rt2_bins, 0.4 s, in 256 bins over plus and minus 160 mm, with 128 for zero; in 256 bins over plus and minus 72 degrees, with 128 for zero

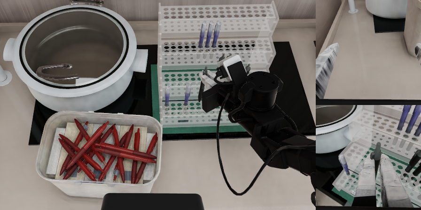R 464 -120 217, 83 49 -27, 51 -86 0, 9. L 130 333 154, 99 3 -10, 2 -100 -6, 101. Camera -1 -4 854, 52 -1 -86, 0 -100 2

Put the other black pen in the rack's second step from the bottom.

0 155 106 147 128 128 135 255 128 128 128 128 128 128 0
